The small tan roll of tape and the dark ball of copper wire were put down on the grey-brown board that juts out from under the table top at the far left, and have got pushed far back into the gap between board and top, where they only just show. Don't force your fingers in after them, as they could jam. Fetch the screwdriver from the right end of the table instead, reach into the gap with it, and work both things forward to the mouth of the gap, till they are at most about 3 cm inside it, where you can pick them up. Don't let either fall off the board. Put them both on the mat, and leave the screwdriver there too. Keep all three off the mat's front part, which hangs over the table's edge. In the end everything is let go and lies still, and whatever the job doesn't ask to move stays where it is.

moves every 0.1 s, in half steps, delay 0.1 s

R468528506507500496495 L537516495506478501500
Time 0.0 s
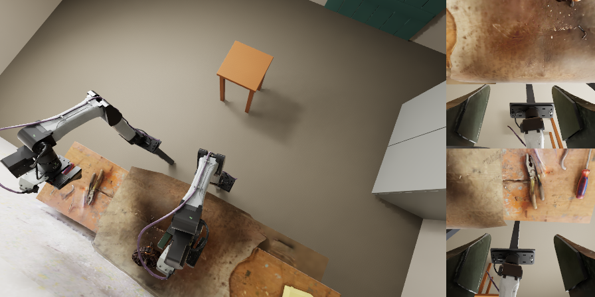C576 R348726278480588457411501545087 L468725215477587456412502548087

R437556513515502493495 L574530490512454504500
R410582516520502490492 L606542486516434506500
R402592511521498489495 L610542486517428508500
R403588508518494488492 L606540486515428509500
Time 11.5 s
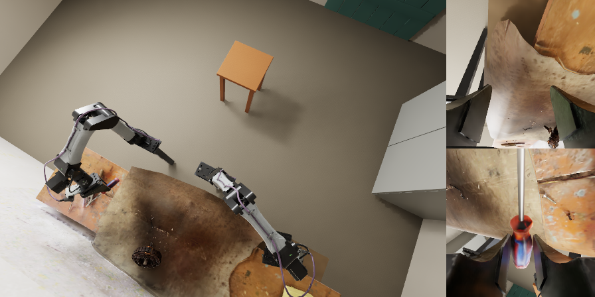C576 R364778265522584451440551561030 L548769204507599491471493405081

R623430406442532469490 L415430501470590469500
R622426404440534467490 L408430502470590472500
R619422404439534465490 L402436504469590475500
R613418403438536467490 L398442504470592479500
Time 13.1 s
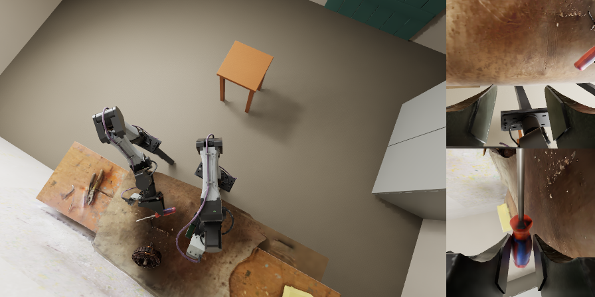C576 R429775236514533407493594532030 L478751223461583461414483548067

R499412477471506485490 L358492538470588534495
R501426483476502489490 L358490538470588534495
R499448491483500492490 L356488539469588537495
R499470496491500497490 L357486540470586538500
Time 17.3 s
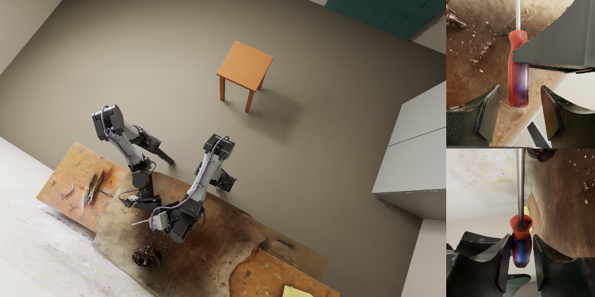C576 R429763232512519403501598519030 L439763236422562493477482596056

hold
hold
hold
L500502500500500500460
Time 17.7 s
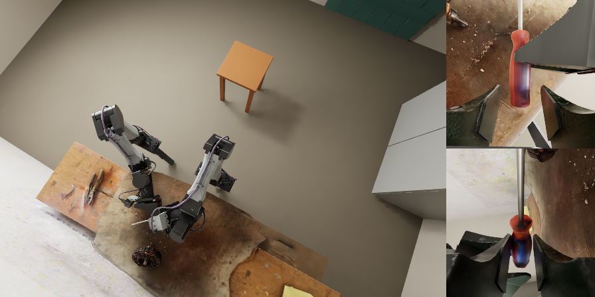C576 R429763232512519403501598519030 L439764235422562492476483596056

L500500500500500500460
L500500500500500500460
L500500500500500500474
L500500500500500500474
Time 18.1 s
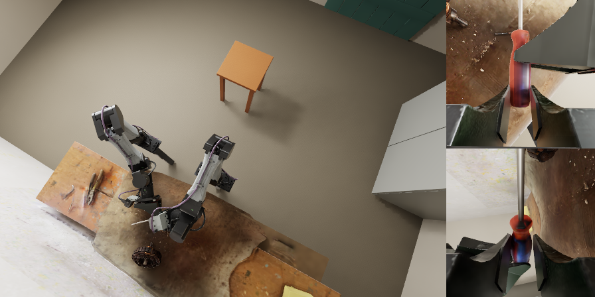C576 R429763232512519403501598519030 L439764235422562492476483596026

L500500500500500500474
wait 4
R500500500500500500530
R500500500500500500530
R500500500500500500527
hold
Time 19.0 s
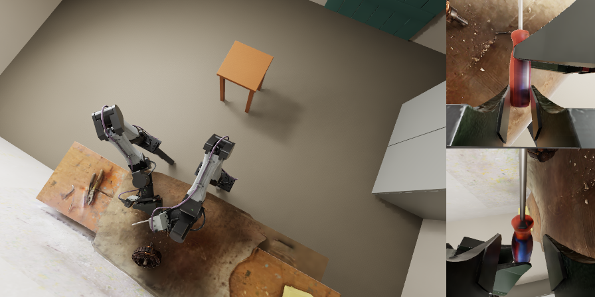C576 R429763232512519403501598519058 L439764235423563492476483595026

hold
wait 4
R489494545
R480484590
R453482619505498511500
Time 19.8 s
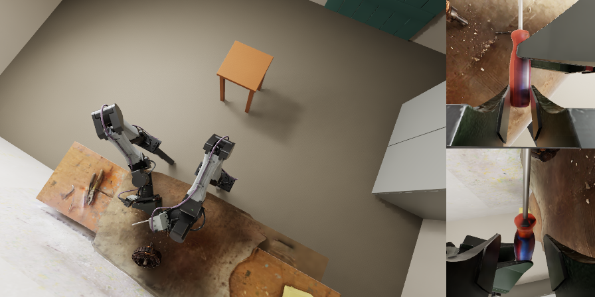C576 R428761235512517402501598518059 L439764235423563492476483595026

R436490618514498525500
R412514588526498547505 L539488479
R394546569539496568505 L579478460
R391574556552492581506 L621480455499494498490
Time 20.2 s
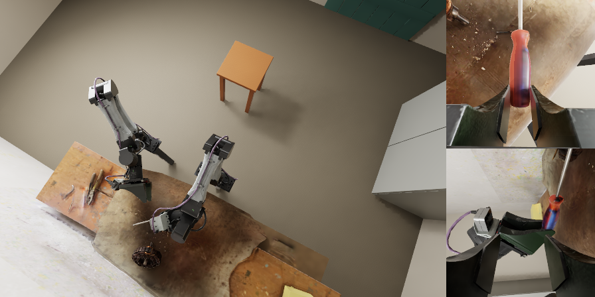C576 R417746252510509401496600509062 L442764233423563490474482595026

R400566555556486583500 L632486472498494497490
R411548561554480579505 L636504507498490494490
R412538567553476578500 L638516525500486493490
R451544553543476555500 L639522531498480494490
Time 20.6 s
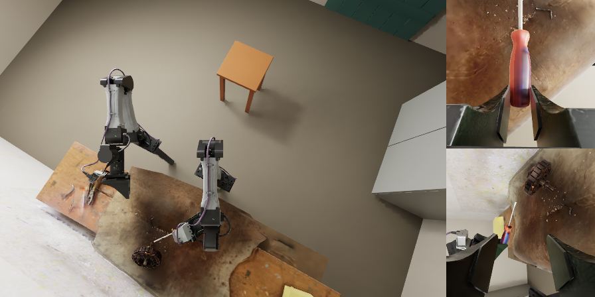C576 R396746257498527404461589526068 L466763223428565476458487590026

R488546541533476533500 L638526532498476494490
R517548527527478516500 L634532534499474496490
R515534519519486507500 L630536535503474498490
R510520512512490504500 L627538534503474498490
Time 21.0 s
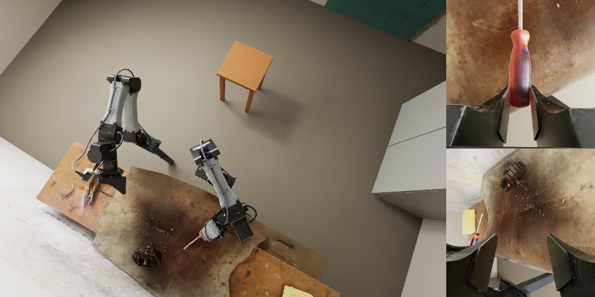C576 R391750262498539408445577533069 L494766224440567457438494578026

R507514507509494503500 L627538530502472496490
R505508504506496501500 L631534525499472496490
L638528518497470492490
L649526508495468489490
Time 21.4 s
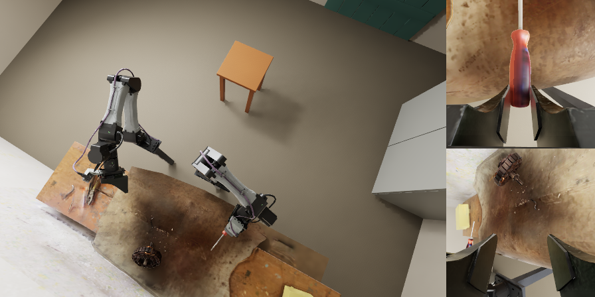C576 R391752263500542409443574534069 L517773228452568445421494562026

L653526503496466486490
L656526501496464486490
L659528502496462486490
L654534502495462489490
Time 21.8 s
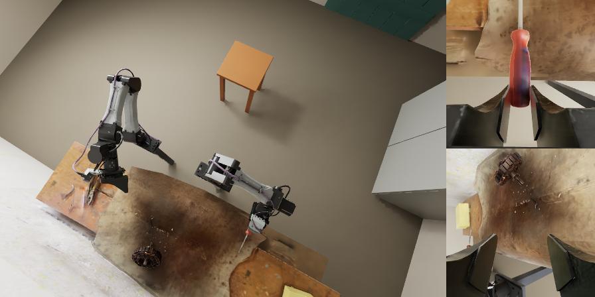C576 R392752264501542409442574534069 L542778229469568434410501544026

L649540501497464492490
L631550500498472494490
L618558498499478496490
L600566500501486497490
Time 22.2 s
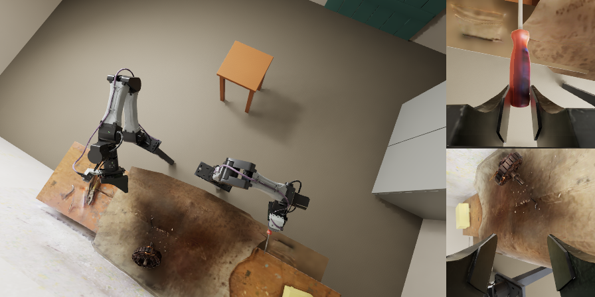C576 R392752264501542409442574534069 L562783229483568429404506528026

L588570500502492499490
L582574502
L578576502
L552552502
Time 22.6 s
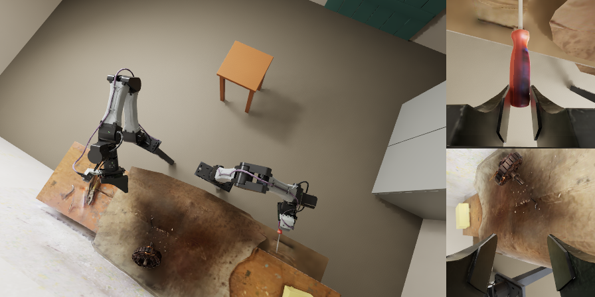C576 R392752264501542409442574534069 L577796228488568427403506522026

L528528503
L509508503
L507502503
L505504504
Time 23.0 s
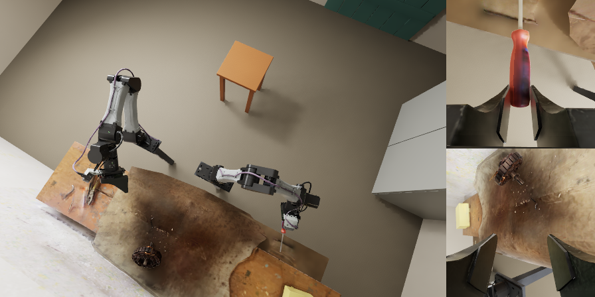C576 R392752264501542409442574534069 L582801228489568427402506521026

L505504504
L502506503
L496508505
L492510505
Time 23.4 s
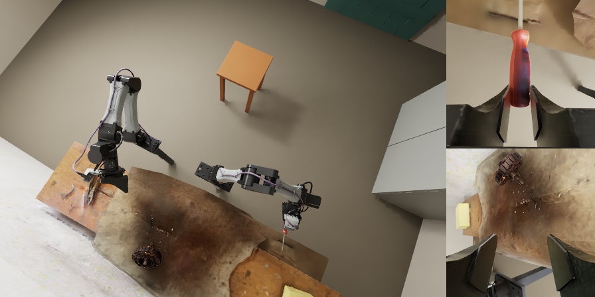C576 R392752264501542409442574534069 L583800228490568427403509522026

L490508507
L492504505
L492502503
L494500502
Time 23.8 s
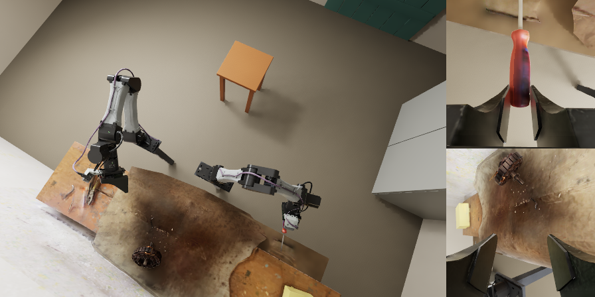C576 R392752264501542409442574534069 L583801229489568428403508522026

hold
hold
hold
hold
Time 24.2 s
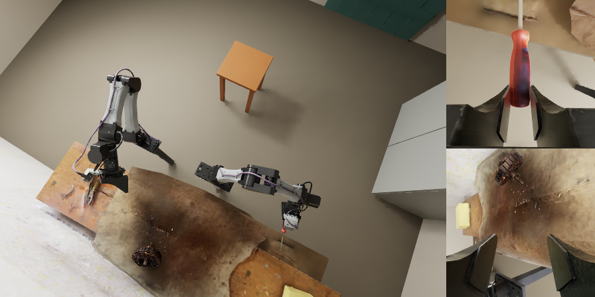C576 R392752264501542409442574534069 L582801229488568428403507522026

hold
L505528492500502500490
L508556483500504500490
L510572467499506498490
L514572452497506495490
L511538426496506491490
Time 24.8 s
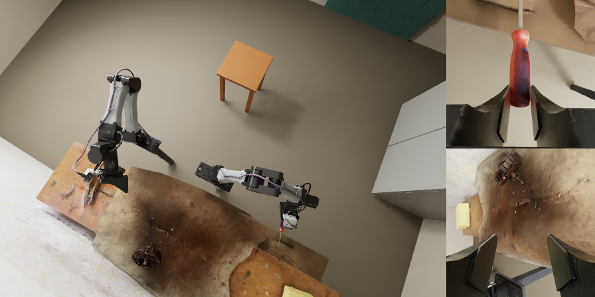C576 R392752264501542409442574534069 L581810228484569429403501523026

L507510407495504489490
L503494398495500489490
L503490398495496489490
L502492401495494492490
